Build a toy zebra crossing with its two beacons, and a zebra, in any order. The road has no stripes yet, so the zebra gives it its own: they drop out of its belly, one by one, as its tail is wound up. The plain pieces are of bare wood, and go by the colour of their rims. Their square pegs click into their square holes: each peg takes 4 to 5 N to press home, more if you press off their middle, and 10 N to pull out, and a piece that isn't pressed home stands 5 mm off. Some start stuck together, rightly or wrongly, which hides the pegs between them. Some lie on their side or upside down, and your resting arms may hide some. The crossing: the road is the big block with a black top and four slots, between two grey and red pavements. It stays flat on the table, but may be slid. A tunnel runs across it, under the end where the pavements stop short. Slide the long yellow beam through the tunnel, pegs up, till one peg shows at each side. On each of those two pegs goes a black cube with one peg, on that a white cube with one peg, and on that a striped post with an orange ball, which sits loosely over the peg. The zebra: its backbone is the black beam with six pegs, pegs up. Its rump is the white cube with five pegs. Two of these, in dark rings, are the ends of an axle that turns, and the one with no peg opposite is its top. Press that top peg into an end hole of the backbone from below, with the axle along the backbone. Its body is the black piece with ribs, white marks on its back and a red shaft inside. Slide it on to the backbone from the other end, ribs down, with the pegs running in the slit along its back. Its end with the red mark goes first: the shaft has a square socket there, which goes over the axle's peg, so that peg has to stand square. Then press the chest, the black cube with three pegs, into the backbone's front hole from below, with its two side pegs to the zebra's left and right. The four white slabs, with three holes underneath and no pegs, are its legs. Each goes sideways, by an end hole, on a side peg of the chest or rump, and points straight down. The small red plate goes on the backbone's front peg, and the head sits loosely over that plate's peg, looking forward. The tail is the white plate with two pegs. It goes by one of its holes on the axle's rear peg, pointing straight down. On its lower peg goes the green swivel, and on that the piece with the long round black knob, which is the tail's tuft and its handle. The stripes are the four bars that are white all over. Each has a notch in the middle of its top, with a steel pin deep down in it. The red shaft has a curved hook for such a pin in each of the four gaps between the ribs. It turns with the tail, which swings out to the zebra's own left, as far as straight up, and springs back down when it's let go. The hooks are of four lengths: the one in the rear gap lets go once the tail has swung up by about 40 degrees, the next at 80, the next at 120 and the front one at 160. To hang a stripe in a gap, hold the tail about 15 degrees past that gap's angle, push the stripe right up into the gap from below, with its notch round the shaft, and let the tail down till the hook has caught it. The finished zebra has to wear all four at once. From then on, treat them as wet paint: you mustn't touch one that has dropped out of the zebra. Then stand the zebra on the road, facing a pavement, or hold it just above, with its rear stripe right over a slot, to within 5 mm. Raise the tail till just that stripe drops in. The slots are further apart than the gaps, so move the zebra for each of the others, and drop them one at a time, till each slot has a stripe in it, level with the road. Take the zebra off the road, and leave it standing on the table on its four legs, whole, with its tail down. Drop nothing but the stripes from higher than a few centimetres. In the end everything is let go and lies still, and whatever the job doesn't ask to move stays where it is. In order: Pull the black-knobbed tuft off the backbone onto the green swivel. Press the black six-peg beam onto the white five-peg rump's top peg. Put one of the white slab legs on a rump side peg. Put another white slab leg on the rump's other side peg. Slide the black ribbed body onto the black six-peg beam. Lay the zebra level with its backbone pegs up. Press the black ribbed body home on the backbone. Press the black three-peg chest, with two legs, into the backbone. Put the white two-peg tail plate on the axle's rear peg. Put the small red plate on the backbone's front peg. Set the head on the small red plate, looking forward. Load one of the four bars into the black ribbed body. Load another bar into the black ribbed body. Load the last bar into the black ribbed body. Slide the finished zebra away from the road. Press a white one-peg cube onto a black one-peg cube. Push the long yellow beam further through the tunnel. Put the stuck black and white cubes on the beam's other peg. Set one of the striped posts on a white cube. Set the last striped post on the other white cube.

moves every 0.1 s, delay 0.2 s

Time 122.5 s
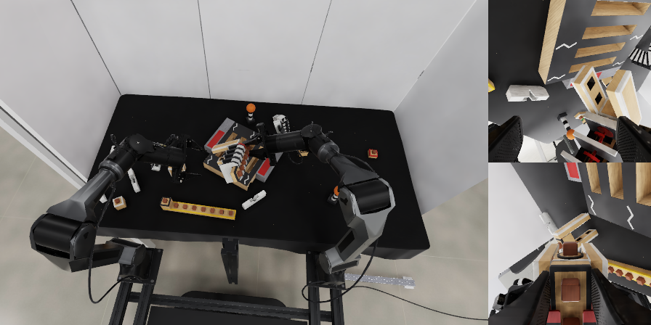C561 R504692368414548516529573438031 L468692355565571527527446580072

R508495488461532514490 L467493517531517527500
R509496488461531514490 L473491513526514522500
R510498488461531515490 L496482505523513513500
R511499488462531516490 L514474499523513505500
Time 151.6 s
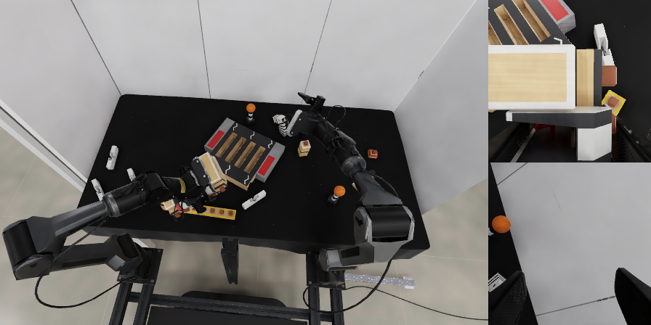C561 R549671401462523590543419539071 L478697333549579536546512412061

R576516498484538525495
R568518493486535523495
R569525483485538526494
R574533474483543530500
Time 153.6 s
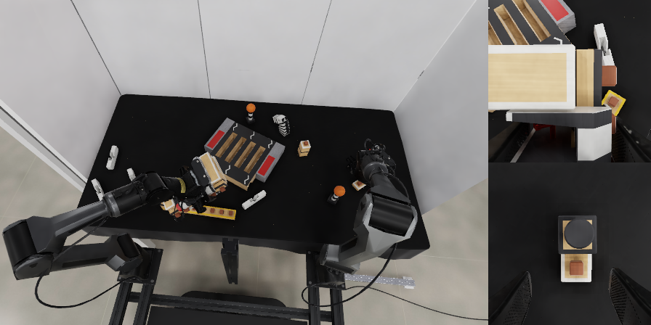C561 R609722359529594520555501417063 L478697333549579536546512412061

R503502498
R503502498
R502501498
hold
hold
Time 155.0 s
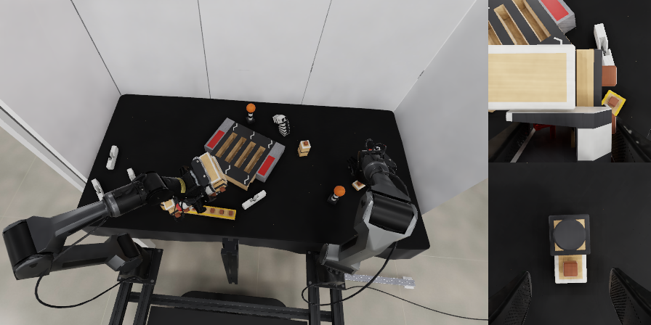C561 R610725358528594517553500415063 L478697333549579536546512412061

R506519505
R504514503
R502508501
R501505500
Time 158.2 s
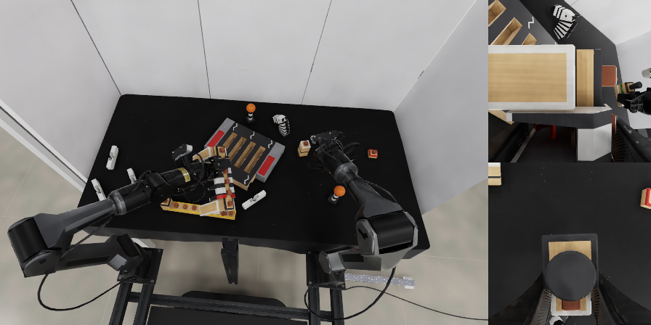C561 R576706364535585539588456517031 L488686349567544559555416500061

R460479488498457478490 L486503515490480471490
R461480487499457477490 L490499511494487479490
R462480485501458477490 L494497506497493488490
R462480484502458477490 L496497503499496493490
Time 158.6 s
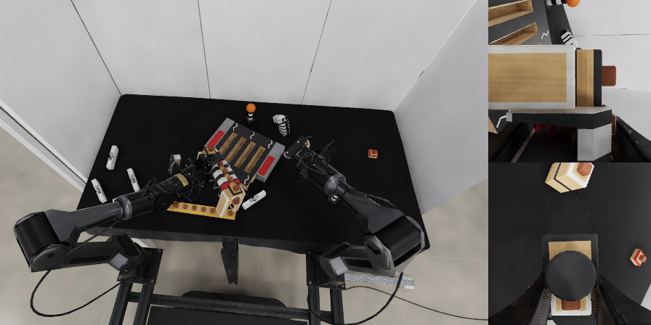C561 R561701361530579553556440558031 L483690354563533570522406525061

R462480482503458477490 L498498500501499497490
R462481481504458476490 L499498500
R463481478506459476490 L499498500
R464481477508459476490 L500498500
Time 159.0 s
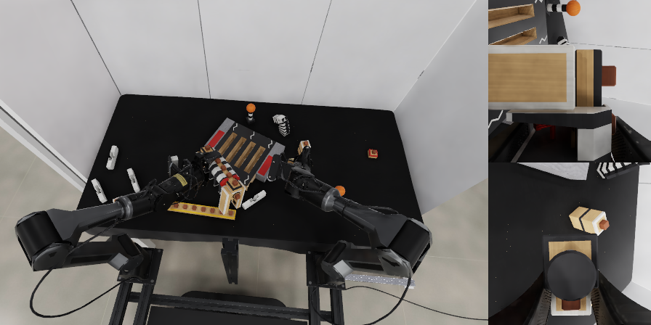C561 R546697356518572566505432573031 L483690355563531571517405527061

R465482475510460477490 L500498500
R465482474511460478490
R466482471512460478490
R467482469513460478490
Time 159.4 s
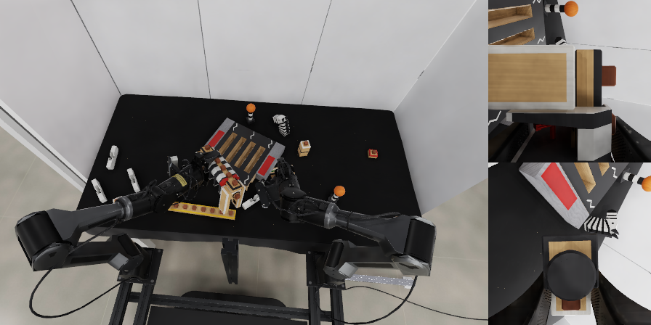C561 R533694347500564577454432557031 L483689355563530572515405526061

R468483467516460479490
R469483465517461480490
R471484463519461481490
R471485461520461482490
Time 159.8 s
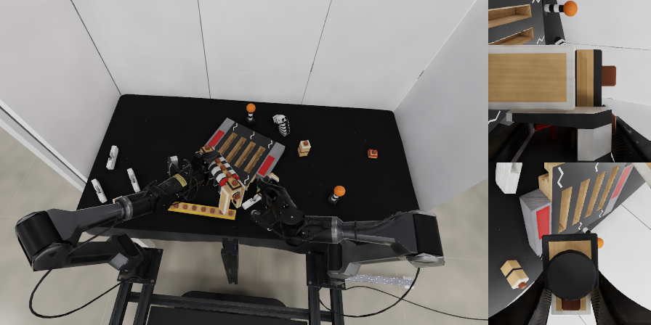C561 R520691335476556579420443516031 L483689355563530572515405526061

R472487462521463483490
R471489462521464485490
R473492473517471489490
R475495483513477493490
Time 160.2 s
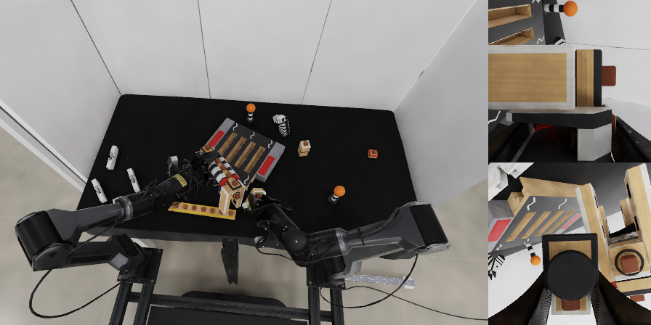C561 R510689322452548573413462468031 L483689355563530572515405526061

R482495495508487497490
R487496502505494499490
R494495506
R498495506
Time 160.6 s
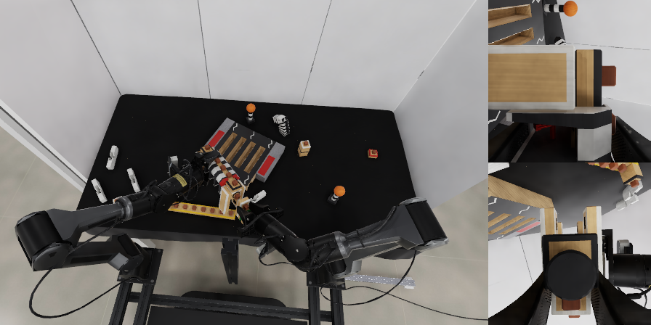C561 R503690317440545566421472446031 L483689355563530572515405526061

R499494505
R500494504
R501494504
R501494504
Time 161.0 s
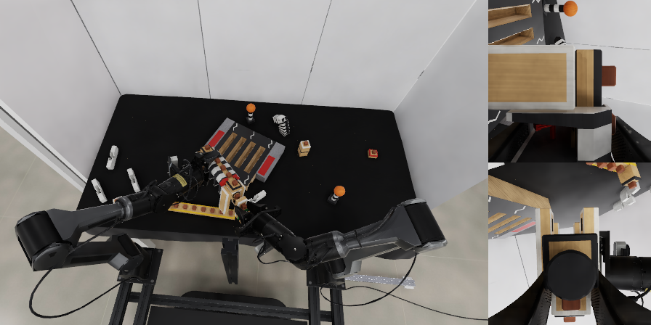C561 R502690318439545565421473445031 L483689355563530572515405526061

R501494504
R501494504
R500495503
R500496502
R500497501
hold
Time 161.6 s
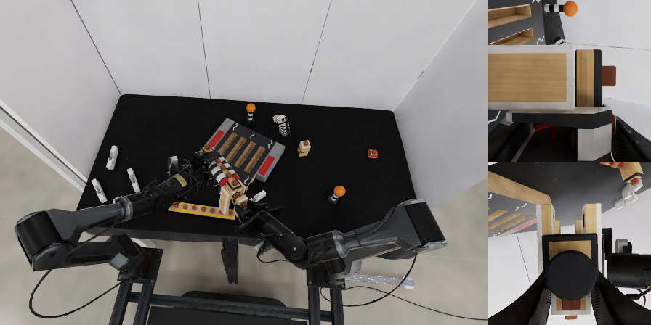C561 R502689319440544567420473446031 L483689355563530572515405526061

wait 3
R500501501
R499502501
R499502501
R498502500
R498503499
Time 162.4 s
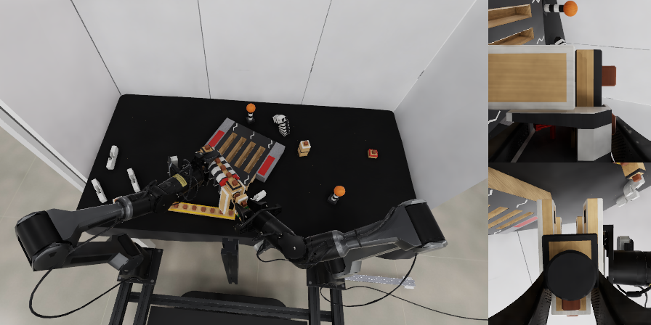C561 R503688320440543568420473447031 L483689355563530572515405526061

R498503498
R498503498
R498503498
R498503498
R499503498
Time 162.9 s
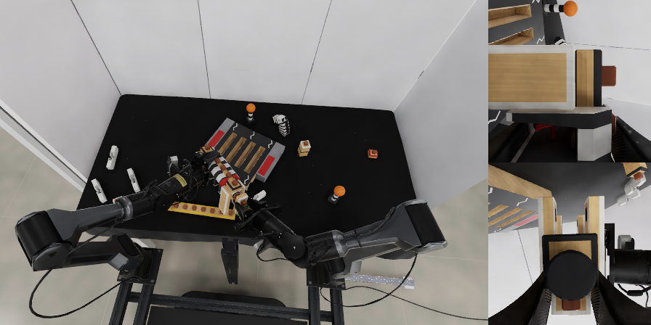C561 R503688320440543568420473446031 L483689355563530572515405526061

R500502499
hold
hold
hold
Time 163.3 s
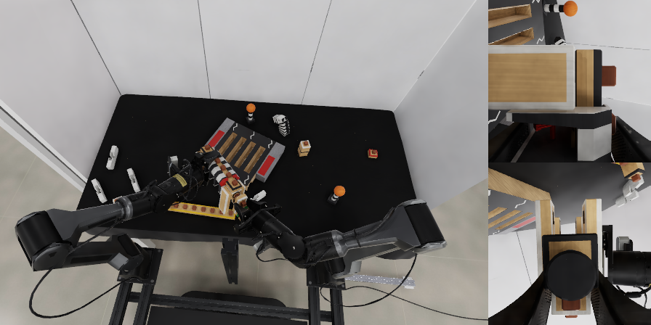C561 R502689319440543567420473446031 L483689355563530572515405526061

R500501501
R499501502
R499501502
R499501503
R498501503
R498501503
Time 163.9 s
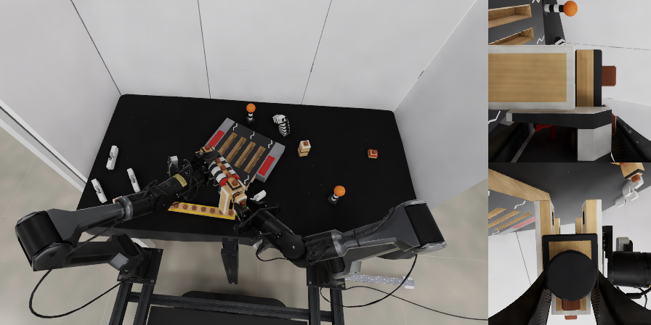C561 R502689320440544567420473446031 L483689355563530572515405526061

R498501503
R499500503
R499500502
hold
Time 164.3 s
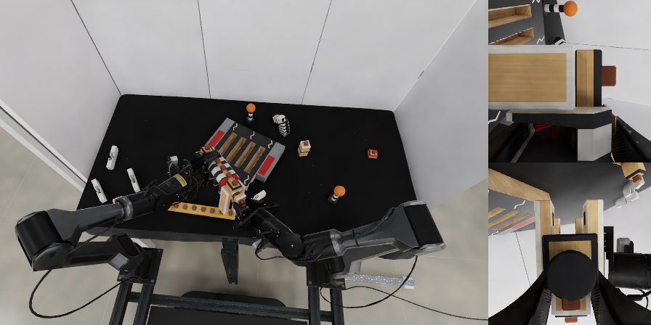C561 R501689321440544567420473446031 L483689355563530572515405526061

hold
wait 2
R500499502 L501500499
R500499502 L502500498
R500499504500501500490 L504499496500502500490
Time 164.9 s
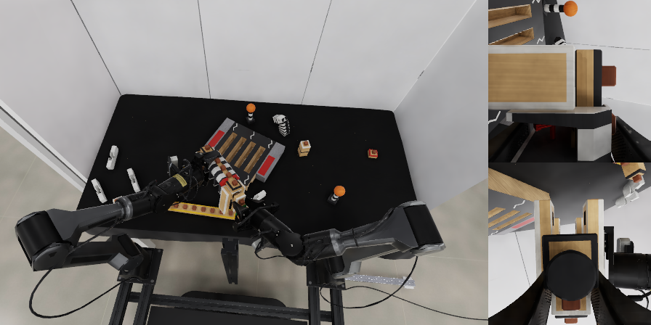C561 R501689321440544567420473446031 L483689355563530572515405526061

R500499506500502500490 L506499493
R499499508501503500490 L508499491500504499490
R499498510502503499490 L511498489500505499490
R500498510502503500490 L511499489499505499490
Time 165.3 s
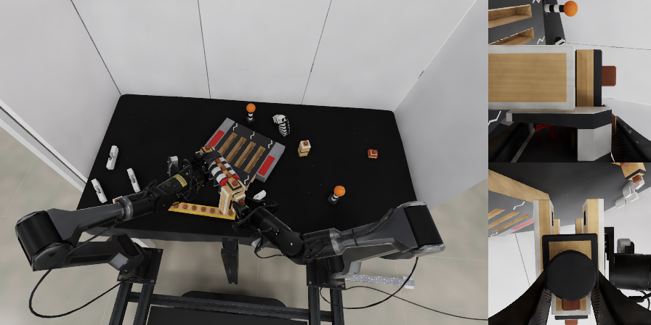C561 R501690321440544566420473446031 L483689355563530572516405526061

R501497509502504500490 L510499488499504499490
R501498508501504499490 L510499488499504500490
R502497508501504499490 L511498488500504501490
R502496508501503499490 L512496488501506500490
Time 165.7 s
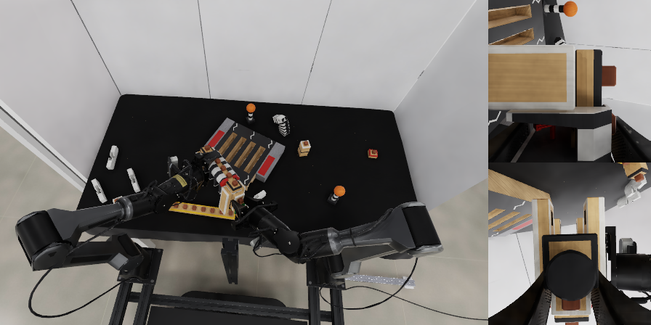C561 R500690322440544567420473447031 L482690355562530572516405526061

R502496508500502499490 L513495488501507500490
R502495507501501500490 L514496489500508499490
R502496507501500501490 L515497488500509499490
R502497506502501501490 L515498487499508499490
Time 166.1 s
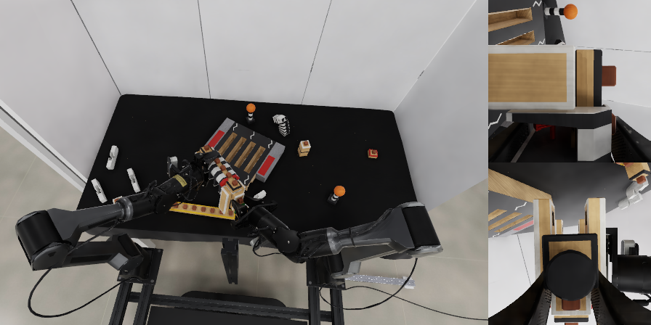C561 R500690322441545567420473447031 L482689355562529573515405525061

R502498506503502501490 L514499487499507500490
R503498506503502500490 L512499488499505500490
R503498505503502499490 L510499489499504500490
R502499502502501499490 L506500493499502500490
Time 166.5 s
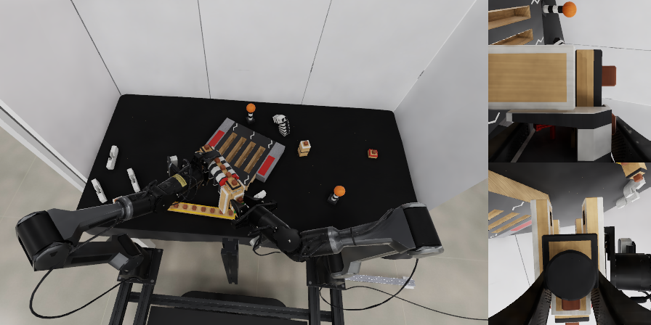C561 R500690322440544566421471447031 L482689355563529572515404525061

R501499500 L502500498499501500490
R501499498501500499490 L499500501499500500490
R501499496501499499490 L496500503499498500490
R500499496 L495500504
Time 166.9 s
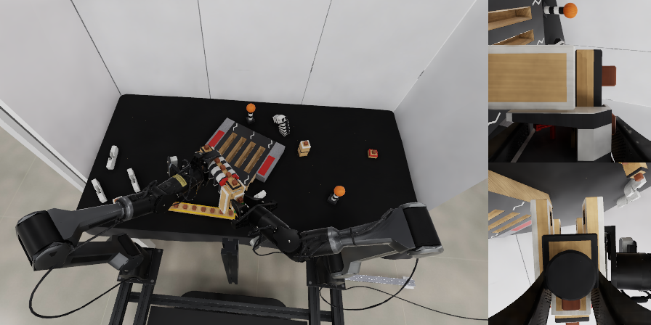C561 R500690322440544566420472447031 L482689355563529572515404526061

R501499497 L496500503
R501499497 L496500503
R501499497 L496500503
R501499497 L496500503
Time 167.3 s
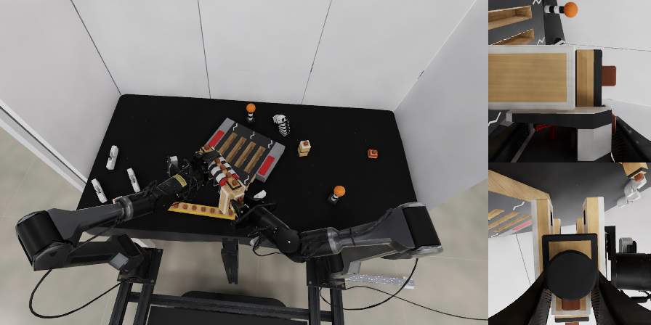C561 R500690322440544567420472447031 L482689355563529572515405526061

R501499498 L496500504
R500499498 L496500504
L496499504
L496499503
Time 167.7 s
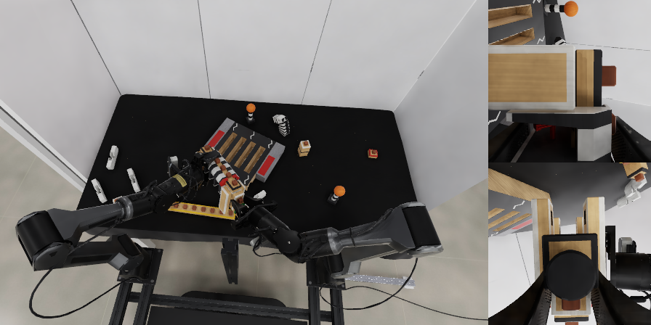C561 R500690322440544567420473446031 L482689355563530572515405526061

L496499503
L496499503
L496499503
L496499503
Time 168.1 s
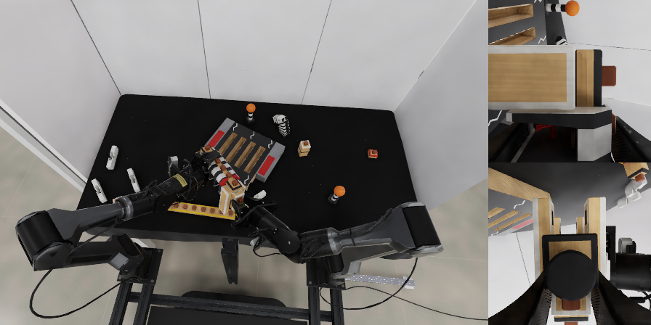C561 R500690322440544567420473446031 L483690355563530572515405527061

L496499503
L496499503
R500500499499499501516 L497499502
R500500499499499501516 L498499501
R500500498499499500513 L499500501500499500490
R501500499 L504499496499502499490
R505497495 L507499494499503499490
R508493490 L507499494499503499490
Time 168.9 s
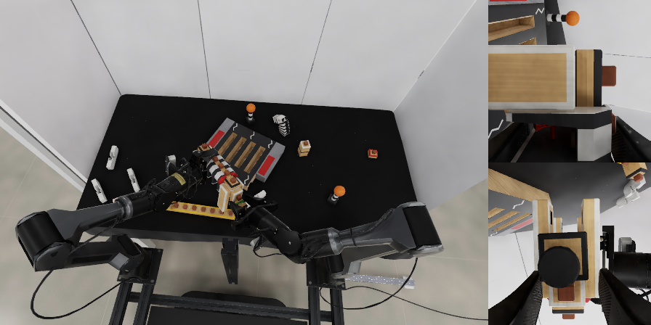C561 R500690322440545566420473446045 L480690357560531574515405527061

R516488486500501501500 L507498494500503499490
R524484486500503501500 L507498494500503499490
R529483503497511505500 L507498494500503499490
R531484520494518508500 L505498495
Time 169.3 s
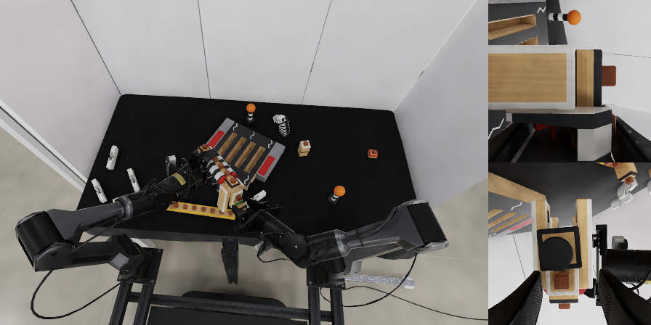C561 R504686316438544565422471445045 L481690357560531573516405528061

R529490543489527514500 L504498496
R526495559485534520500 L503498498
R524502568482538524500 L502499499
R521506569482538527500
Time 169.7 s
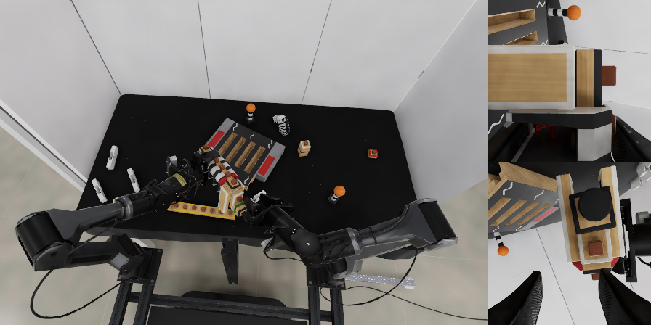C561 R514683327451544575415457470045 L482690356562531572516405527061

R523511570483537528500
R526516571484536529500
R533519571485535530506
R539519570486535531506
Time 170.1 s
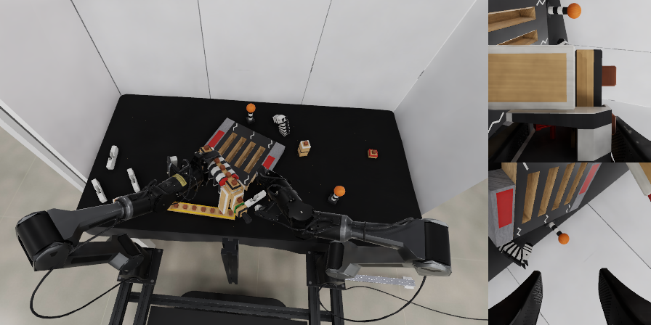C561 R523687350473549583429432517045 L482690355562531572516405527061

R547521567488534532506
R553523565489534532500
R560525559490533533505 L505496510502498498490
R565526554490533533500 L510494519503496496490
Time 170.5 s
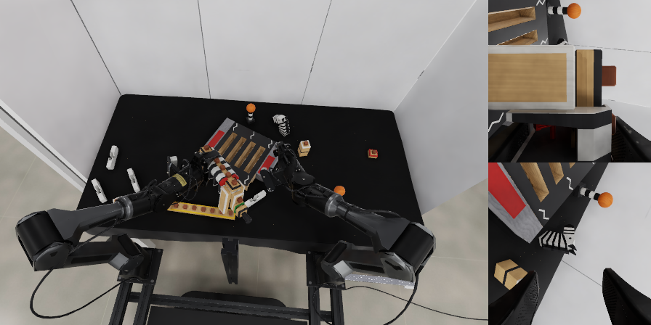C561 R538694372490555583469419550053 L482690355562531572516405527061

R563525543492529532500 L520493541508489494490
R560523535494526529500 L527494559511484492490
R579527532496532538505 L527504572515477494490
R601531533497539545505 L523512576518472495490
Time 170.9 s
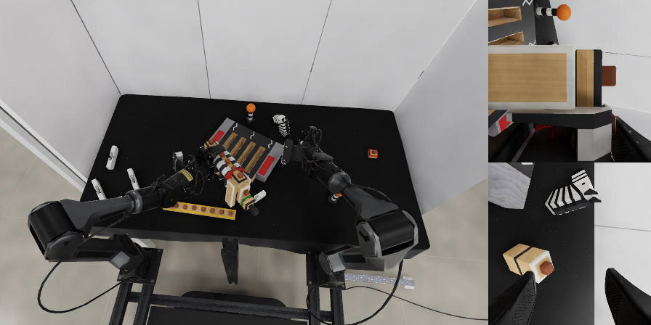C561 R560703386499561579518422561056 L489688365558523578509403523061

R598527524501537543500 L513519563516473498490
R583520515504531537500 L505521548514476501490
R577515506507528534500 L498514527509484502490
R580514501509527535500 L497507513505491502490
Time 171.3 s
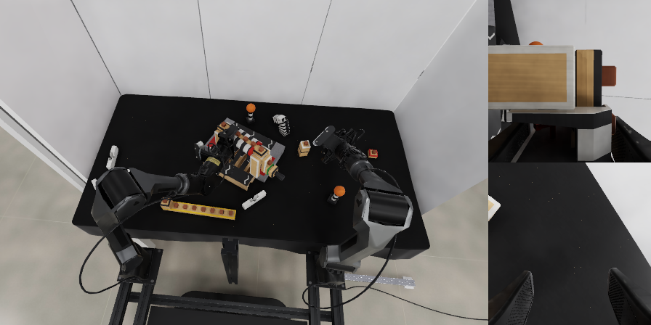C561 R590713394504564577570444543060 L496694387536507593500400508061

R583517493511528537500 L496502504503496501490
R582519487513529538500 L497500501
R566521485513525533500 L497500500
R552520485513522529500 L498501500
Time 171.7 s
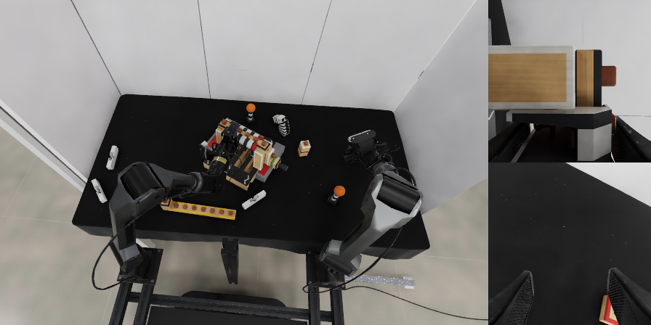C561 R617720392506558581596473512060 L496696390529504595501400504061

R531515491510514519500 L498502500
R516510494507509512500 L498502500
R506505497504504506500 L498502500
R503503498502502504500 L499501500
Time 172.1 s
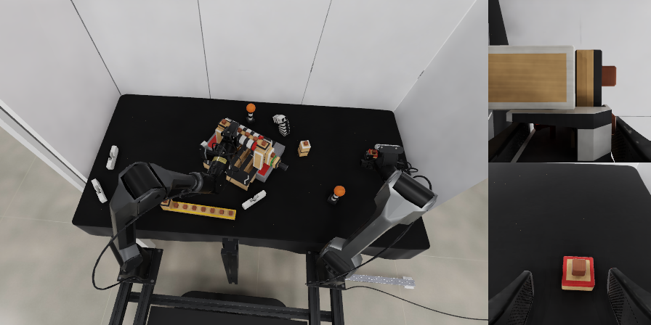C561 R629725388509551585600497491060 L496696391529503596501400503061

R502502498501501502500
R502502498
R502502498
R502502498
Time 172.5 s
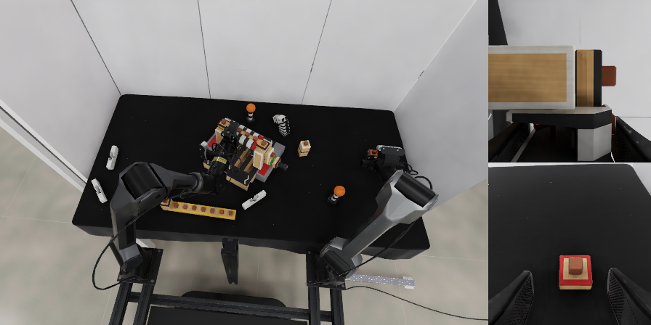C561 R629726388509550586600499490060 L496696391529503596501400502061

R502501498
R501501498
hold
hold
hold
